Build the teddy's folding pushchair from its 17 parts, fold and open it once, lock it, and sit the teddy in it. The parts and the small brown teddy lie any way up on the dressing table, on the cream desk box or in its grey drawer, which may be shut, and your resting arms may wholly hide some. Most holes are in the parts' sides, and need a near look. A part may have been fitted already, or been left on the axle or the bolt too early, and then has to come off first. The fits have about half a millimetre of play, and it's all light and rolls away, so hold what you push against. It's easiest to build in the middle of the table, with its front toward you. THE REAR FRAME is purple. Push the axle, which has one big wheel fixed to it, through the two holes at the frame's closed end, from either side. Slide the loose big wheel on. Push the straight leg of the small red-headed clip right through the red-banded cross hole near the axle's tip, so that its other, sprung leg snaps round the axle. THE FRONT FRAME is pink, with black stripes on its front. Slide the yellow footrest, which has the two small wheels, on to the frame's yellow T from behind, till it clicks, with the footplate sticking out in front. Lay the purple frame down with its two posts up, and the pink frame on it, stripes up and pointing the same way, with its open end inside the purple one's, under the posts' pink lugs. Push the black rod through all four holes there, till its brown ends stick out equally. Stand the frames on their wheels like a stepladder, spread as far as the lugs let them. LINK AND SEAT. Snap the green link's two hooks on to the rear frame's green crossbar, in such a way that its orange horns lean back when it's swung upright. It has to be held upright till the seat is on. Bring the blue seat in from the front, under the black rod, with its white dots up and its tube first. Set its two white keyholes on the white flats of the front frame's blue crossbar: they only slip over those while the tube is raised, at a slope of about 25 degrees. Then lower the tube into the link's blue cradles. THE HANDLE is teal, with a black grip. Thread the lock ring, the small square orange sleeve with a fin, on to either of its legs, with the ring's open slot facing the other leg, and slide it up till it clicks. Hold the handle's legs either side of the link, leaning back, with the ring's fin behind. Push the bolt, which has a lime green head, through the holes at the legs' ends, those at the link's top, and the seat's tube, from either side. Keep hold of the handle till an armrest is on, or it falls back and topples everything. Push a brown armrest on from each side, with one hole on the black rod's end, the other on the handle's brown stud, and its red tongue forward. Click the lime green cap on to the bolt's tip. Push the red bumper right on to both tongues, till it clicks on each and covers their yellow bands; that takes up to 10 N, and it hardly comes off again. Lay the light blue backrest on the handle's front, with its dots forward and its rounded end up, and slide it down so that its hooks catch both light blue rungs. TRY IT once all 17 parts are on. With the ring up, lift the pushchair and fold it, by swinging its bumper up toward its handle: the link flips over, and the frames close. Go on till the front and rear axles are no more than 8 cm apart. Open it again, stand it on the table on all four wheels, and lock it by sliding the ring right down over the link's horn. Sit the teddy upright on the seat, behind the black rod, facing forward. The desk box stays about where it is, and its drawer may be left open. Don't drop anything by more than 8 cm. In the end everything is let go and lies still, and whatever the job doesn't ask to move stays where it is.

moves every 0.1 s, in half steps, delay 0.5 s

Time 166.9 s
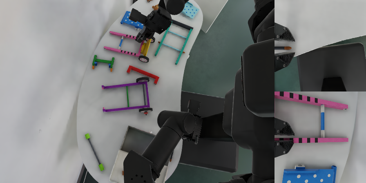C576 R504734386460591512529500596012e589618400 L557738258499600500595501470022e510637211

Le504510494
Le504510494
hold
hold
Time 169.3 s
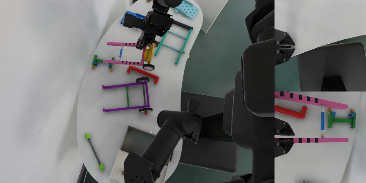C576 R505709359470595506515499599012e584610399 L557738259500600500595500470007e510638210

R494494451499494498490e461488483
R494496438500492496490e448486475
R492496422500488494490
R491496454499494498490
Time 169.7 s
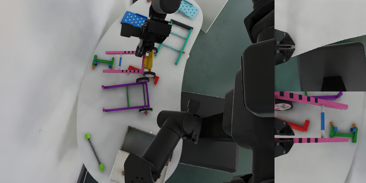C576 R504708350472596504510499599012e577609397 L557738258500600500595500470007e511639210

R490494457499494498490
R494496440500492494490
R491494420499488492490
R489496453499492496490
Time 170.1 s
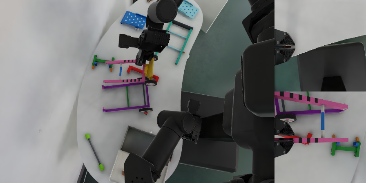C576 R504708338476597502505499600012e568608393 L557738259500600500595500470008e511639210

R487504456501492497490
R490514444504490494490
R491512443502490495490
R488520473506494500490 L500470500
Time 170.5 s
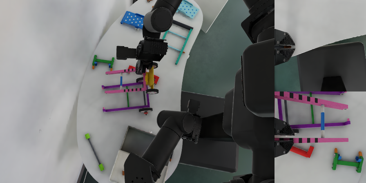C576 R504707327480598500499499600012e560608388 L557738259500600500595500470008e511639210

R486530492509498501490 L500440500
R490534495509500501490 L496436506
R493518498 L489436504503504503494
R496504500 L485430501501508502494
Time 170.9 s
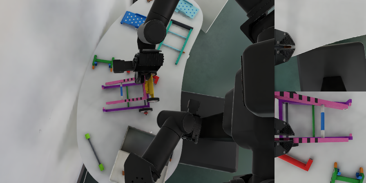C576 R503709317484599500492498600012e551608380 L557738259500600500595500470008e511639210

R494498500 L484438502501508502494
R494498500 L468462501501522504494
R494496500 L459480492499536503494
R494496500 L450488493499538503494e495466498
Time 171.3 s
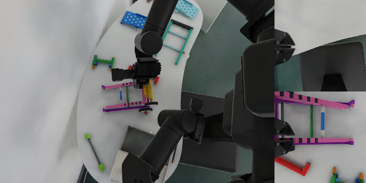C576 R502715314484599505491493599012e546611375 L558728258501600499595499470008e509633210

R496498500 L453492494501538502494e496470489
R496498500 L447490490499540503494
R497498499 L453490488498540501494
L453490490498542501494e494382496
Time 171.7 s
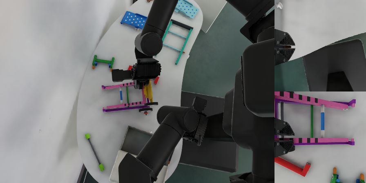C576 R502715314484599505491493599012e546611375 L554719257500600498591499458008e507625210

L450490480497546503494e498352511
L459492475494528507494
L468496478495520504494
L472496489498526501494
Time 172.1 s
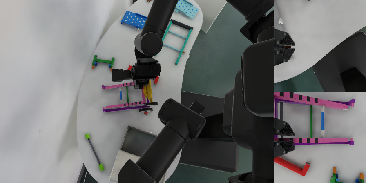C576 R501715314484599506491493599012e546611375 L544718255500600497577499436008e506619207

L466494483496524501494
L478496487496512501494
L479498491497510503494
L483498496499514503494
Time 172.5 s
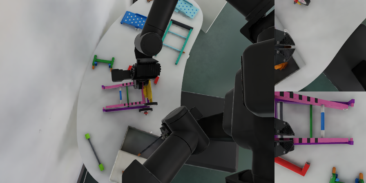C576 R501715314484599506491493599012e546611375 L537717254498600497559498419008e506600207

L481498494498514501494
L480498493498512501494
L478496493499512503494
L481496494498512501494
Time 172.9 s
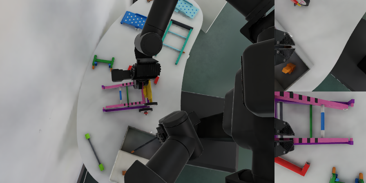C576 R501715314484599506491493599012e546611375 L532717252498600496547497412008e508591208

L487498494498508501494
L490498497
hold
hold
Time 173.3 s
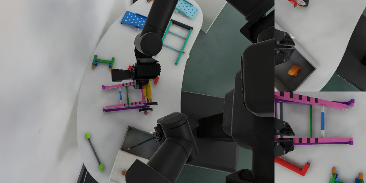C576 R501715314484599506491493599012e546611375 L529717251497600495539497408008e509587209

hold
L479496495498518501494
L462496489498534501494
L446496482497538503494
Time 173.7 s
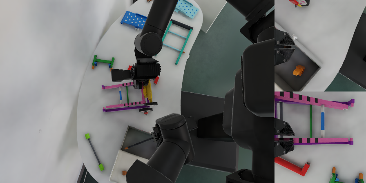C576 R501715314484599506491493599012e546611375 L528716250497600495535496406008e510584210

L445496480494538502494
L445496480494538502494e509484484
L446496482497538503494e506494476
L451498484498536501494
L449496485496536501494
L445494484496538501494e503496492
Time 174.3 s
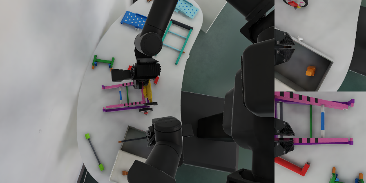C576 R501715314484599506491493599012e546611375 L521716249496600495511496401008e512578211

L448494486496538501494e501502485
L448496487498536501494
L453498488498538501494
L451498484496538501494
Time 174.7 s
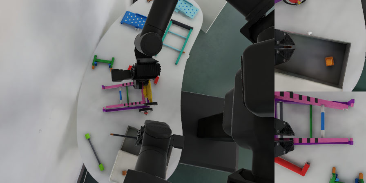C576 R501715314484599506491493599012e546611375 L512715246494600494483493402008e513576209

L449496485496538501494e496510491
L450496487496538501494e496514482
L454498492498536501494
L456498491498538501494
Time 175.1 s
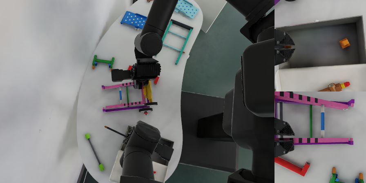C576 R501715314484599506491493599012e546611375 L502714244492600495455492411008e514575209

L455498487498540501494
L454498485496538501494e495512491
L454498485496538500494e495514487
L457498493497538499494
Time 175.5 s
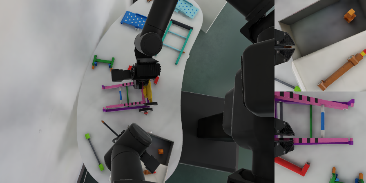C576 R501715314484599506491493599012e546611375 L491714241489599495432489428008e513576209

L456498491498538501494
L457500488498538501494
L456502485496538501494
L462530489497528499494e486534492
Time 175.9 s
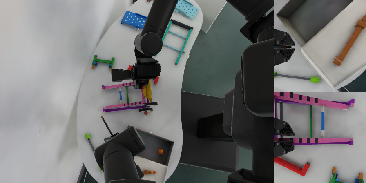C576 R501715314484599506491493599012e546611375 L482713238487599496414487451008e513576209

L469556490497520499494e476556494
L483558494499514498494
L492556501501506497494
L496556501
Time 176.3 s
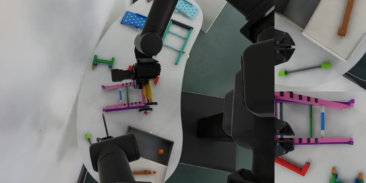C576 R501715314484599506491493599012e546611375 L472712236486599499403486478008e512578209

L501554502
L501544502
L499528503
L500522504e495528493
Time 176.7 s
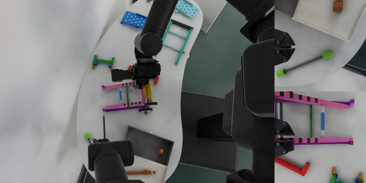C576 R501715314484599506491493599012e546611375 L466721235486599500401486492008e509586209

L501520508e496528491
L505522509
L503518507
L500516504
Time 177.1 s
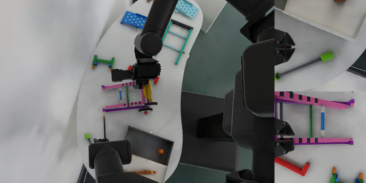C576 R501715314484599506491493599012e546611375 L465730235487599499401487492008e507594210

L500516506
L503516507
L502512506
L501506504e499512492
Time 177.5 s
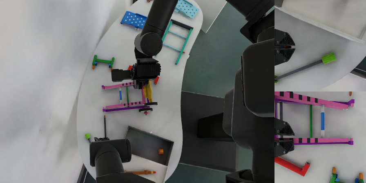C576 R501715314484599506491493599012e546611375 L465733236487599499401487492008e506598210

Le500508489
L503502501
L503502501
hold
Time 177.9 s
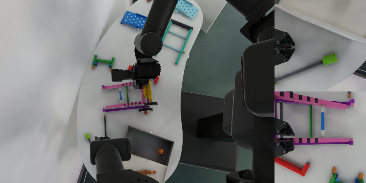C576 R501715314484599506491493599012e546611375 L465736237487599499401487492008e506600211

hold
hold
hold
hold
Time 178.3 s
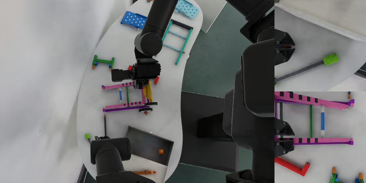C576 R501715314484599506491493599012e546611375 L465736237486599500401486492008e505601210

R498504501
R498508501499498498490
R498512501
R499514503
R501512502
R501506502
R502506499497502499490
R502510495
R504514499493502498490
R503516503489502498490
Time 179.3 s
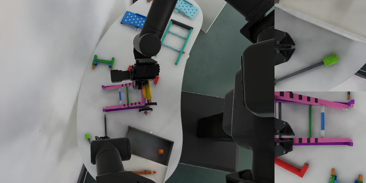C576 R500716314484599505490493599012e545612374 L465737237487599500401487492008e505601210

R503512507493502498490
R501512508
R502514506497500499490
R502512506
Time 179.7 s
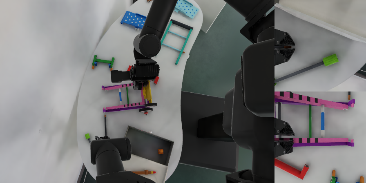C576 R501718312484599502490496599012e545612374 L465737237487599500401487492008e505601210

R505514507
R505518509
R507516508
R505512507
